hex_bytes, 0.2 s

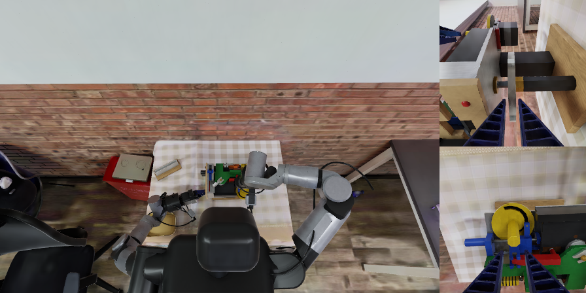R 125 1038 306, -1 100 1, -100 -1 0, 29. L -56 1171 319, 96 0 27, 0 100 1, 18. Camera 1296, 0 89 45, 100 0 0

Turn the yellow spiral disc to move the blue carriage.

7FE803875800800800B527FF8017B0800800800D58
